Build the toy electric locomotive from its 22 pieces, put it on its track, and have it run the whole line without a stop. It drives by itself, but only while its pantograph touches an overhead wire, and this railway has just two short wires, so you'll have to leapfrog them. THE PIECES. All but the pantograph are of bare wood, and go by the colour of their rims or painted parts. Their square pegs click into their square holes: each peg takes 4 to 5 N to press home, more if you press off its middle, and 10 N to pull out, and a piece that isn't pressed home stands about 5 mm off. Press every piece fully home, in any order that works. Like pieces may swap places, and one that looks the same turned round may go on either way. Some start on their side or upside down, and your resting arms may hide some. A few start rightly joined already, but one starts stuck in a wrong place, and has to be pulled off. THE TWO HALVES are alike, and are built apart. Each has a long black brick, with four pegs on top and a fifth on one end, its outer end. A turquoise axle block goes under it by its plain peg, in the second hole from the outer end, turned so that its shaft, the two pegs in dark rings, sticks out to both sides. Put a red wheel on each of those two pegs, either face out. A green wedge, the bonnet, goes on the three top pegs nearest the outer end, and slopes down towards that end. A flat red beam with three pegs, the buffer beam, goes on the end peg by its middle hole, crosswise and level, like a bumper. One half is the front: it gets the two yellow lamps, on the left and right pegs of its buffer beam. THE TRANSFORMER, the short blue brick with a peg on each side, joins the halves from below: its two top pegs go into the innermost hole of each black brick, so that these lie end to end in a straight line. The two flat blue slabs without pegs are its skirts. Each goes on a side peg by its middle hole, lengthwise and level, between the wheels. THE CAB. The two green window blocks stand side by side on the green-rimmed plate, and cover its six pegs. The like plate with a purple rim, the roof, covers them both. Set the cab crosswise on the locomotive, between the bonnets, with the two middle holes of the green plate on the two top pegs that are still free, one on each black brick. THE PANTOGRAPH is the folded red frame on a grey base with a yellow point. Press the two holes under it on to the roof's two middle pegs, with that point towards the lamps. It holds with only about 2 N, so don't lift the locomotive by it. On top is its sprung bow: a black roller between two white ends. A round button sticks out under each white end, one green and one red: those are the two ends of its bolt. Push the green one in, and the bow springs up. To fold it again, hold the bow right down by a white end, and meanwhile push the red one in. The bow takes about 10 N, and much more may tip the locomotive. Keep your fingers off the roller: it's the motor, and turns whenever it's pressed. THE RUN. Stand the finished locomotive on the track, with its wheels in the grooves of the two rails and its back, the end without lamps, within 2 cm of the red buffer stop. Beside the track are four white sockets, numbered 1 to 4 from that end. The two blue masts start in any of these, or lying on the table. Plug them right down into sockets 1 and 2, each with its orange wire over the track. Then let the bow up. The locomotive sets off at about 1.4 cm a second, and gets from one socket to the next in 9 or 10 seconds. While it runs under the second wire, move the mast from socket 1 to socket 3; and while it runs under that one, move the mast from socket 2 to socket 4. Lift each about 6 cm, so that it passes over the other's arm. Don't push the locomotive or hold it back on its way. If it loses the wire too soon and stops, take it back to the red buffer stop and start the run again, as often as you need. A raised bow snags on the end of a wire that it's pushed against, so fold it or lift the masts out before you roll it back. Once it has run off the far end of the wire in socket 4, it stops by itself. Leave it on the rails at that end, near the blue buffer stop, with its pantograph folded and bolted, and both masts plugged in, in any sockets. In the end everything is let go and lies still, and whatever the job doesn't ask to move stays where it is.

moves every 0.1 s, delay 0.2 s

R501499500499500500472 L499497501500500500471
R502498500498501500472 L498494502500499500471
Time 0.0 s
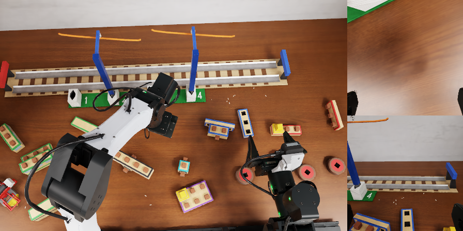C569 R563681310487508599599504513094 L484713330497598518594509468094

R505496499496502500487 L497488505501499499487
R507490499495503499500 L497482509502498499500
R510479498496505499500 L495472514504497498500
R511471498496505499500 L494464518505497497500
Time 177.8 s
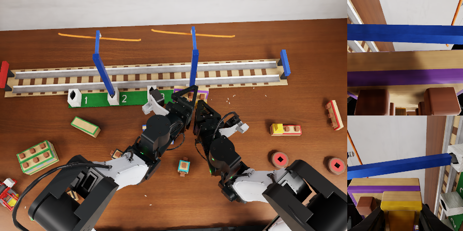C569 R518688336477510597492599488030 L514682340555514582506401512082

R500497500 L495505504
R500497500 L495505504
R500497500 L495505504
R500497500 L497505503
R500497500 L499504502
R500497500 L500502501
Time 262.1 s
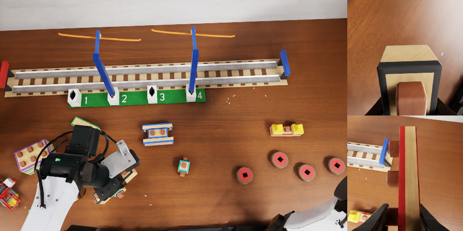C569 R621653342482573566597503523026 L464699283537593504559480421032

R462477502506489495490 L501503497490485497490
R453477504506486495490 L501501499490483497490
R463479501505489495490 L501501501492486498490
R464483498505489496490 L501498505492485498490
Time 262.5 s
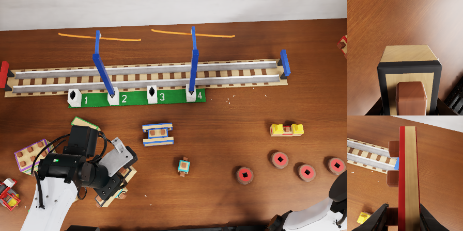C569 R610651345476573564594500535026 L464698283539592503568474431032

R462484498505488496490 L502495508491484499490
R453484498505486496490 L502494511491483499490
R463486496504489497490 L502496508493486499490
R464489494504489497490 L502497508493486500490
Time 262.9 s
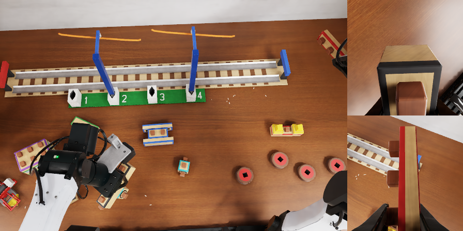C569 R599648348470572562588497546026 L465697284539592502576470443032

R461491493503488497490 L502496509492485500490
R453492492503485497490 L503495512491484501490
R463493491503488498490 L501497509492487501490
R465494489503489498490 L501498509492487501490
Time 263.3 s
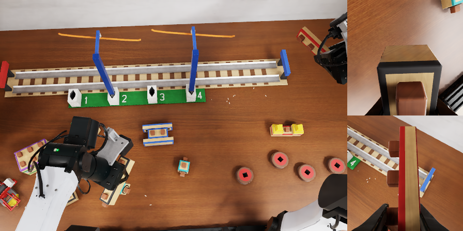C569 R587646349464572559581493558026 L465695287539592502583466455032

R462495487503488498490 L501498510492486502490
R453495486503485498490 L502497513492484502490
R465494488503488498490 L501498510493487502490
R467495486503488498490 L501499510493486502490
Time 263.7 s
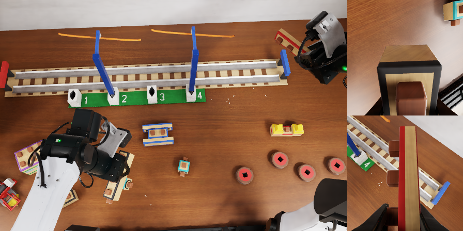C569 R574646348457572555573491568026 L466693290538592501588464468032

R464496483503487498490 L502499511492485503490
R455495480503485498490 L502498512491483503490
R466494483503489499490 L501500510493487502490
R469495481503489499490 L501500510493486503490
